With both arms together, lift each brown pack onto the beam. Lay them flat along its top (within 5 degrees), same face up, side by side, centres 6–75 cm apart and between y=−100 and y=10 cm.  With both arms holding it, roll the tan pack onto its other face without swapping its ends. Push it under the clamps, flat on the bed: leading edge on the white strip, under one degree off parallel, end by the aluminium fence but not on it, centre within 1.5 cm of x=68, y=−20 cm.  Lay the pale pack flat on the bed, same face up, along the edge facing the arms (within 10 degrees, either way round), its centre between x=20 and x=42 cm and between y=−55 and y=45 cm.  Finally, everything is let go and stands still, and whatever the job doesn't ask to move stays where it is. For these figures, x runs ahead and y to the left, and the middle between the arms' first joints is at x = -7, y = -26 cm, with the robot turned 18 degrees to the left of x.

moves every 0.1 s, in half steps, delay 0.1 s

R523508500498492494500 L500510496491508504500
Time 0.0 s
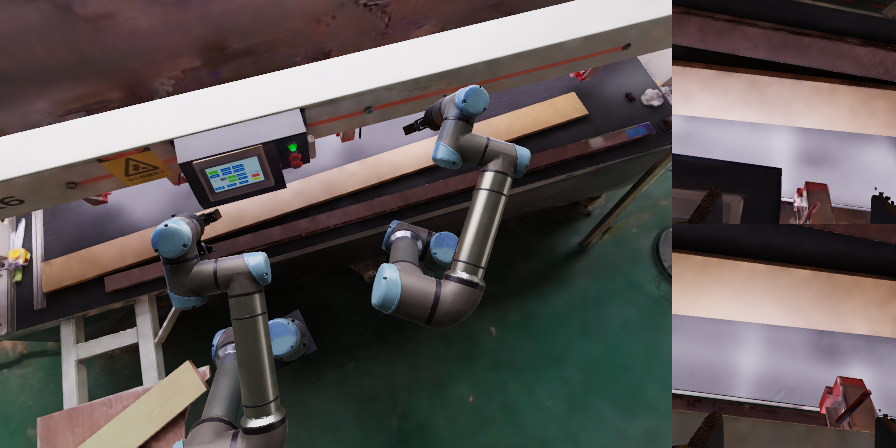C571 R566755423478590539411499454088 L401750339480588544410501456088

R544516498496486489500 L502520493484516508500
R591534498492472478500 L503538486465530515500
R617542499487464471500 L504548482456540521500
R642552498485456465500 L505558479445548525500
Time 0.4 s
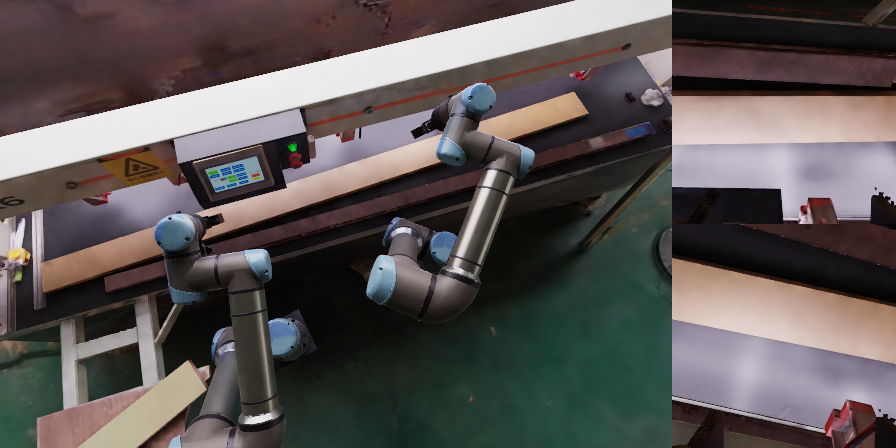C571 R579760422484593532419506441088 L402756337478593531405487472088

R644552497484456463500 L504560477445550525500
R646554496486454463500 L505560479443550526500
R647554498484454463500 L504560477445548525500
R647556498484454463500 L504562477445550525500
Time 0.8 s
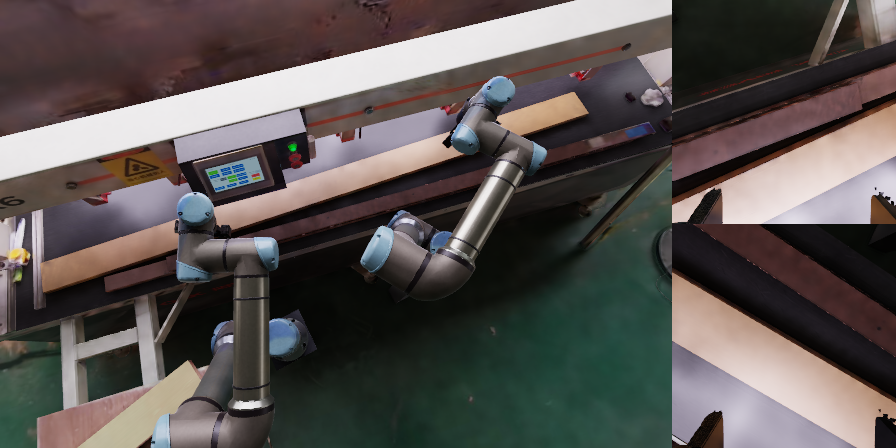C571 R605769422499598520442516420088 L402766332469595506406468510088

R649556497484456463500 L502564476443550526500
R644562497486454463500 L498570477442552526500
R642564498484454463500 L496576478442550526500
R630576498483452461500 L488594479442552526500
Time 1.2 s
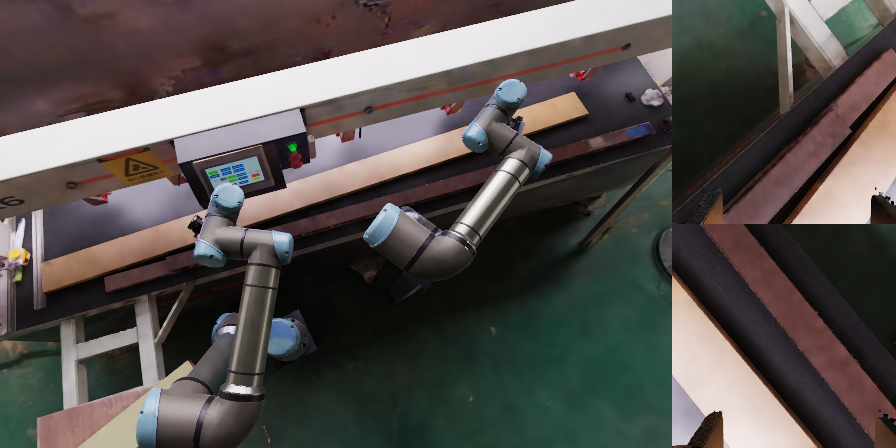C571 R632780421518598513471518406088 L402779328452587485421465550088

R623582498483452461500 L480606482442552526500
R596594498484454463500 L467624485443550526500
R577600499485458467500 L457634488446546522500
R540602500488464473500 L448642492456538519500
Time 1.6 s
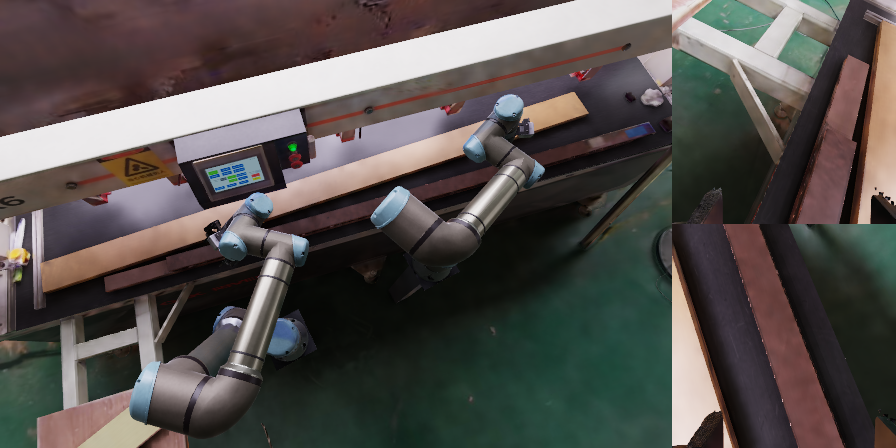C571 R651796421537592511503511401088 L397800325433570475447479582088

R521600499489470476500 L445642495461534517500
R504598500490474478500 L442640498467530515500
R502598499492474478500 L441640501467528515500
R500574500494480485500 L443612541476520511500
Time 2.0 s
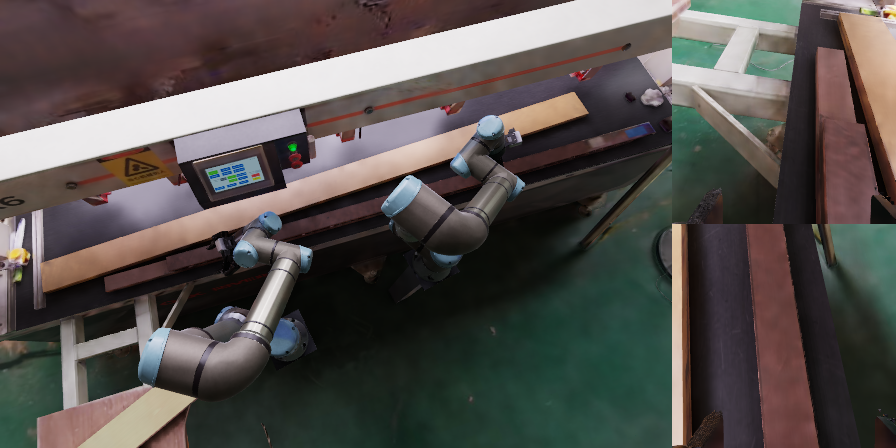C571 R653814421548587513522503403088 L387826325422558475466494594088

R500550500496486491500 L445584581484514508500
R501520502497494497500 L458542593493506503500
R500512500 L471522575
L487504539
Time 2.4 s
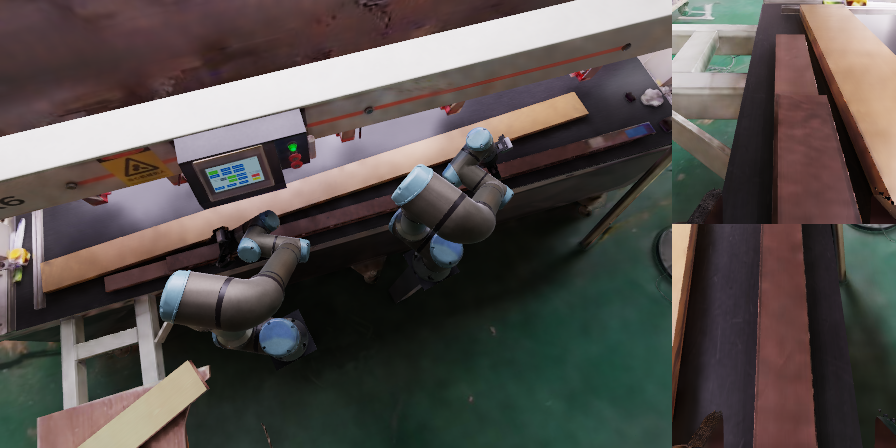C571 R653820421550585515528500404088 L379837338419553476472500596088

L494502517
hold
hold
R511520507 L499500498
R524540512
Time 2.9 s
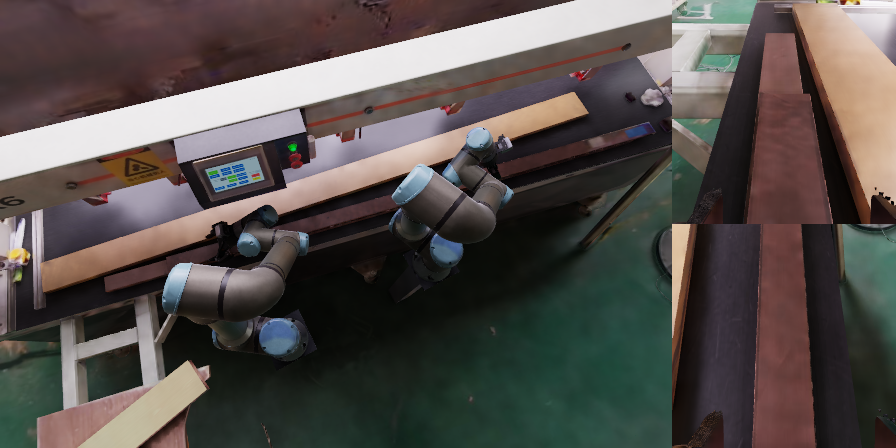C571 R654820421551585515528500404088 L378837341419553476472500596088

R539570519 L501502497
R547582523 L501502497
R539576519 L501508497
R528560513 L501512497
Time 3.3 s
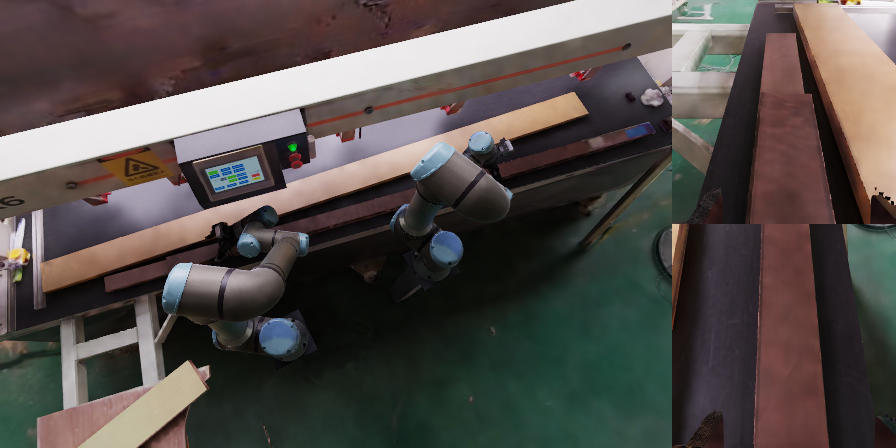C571 R661834425550585515528500404088 L378837340419553476472500596088

R517542506 L502518499
R512540504 L502522499
R508536504 L502524499
R507536502 L502524499
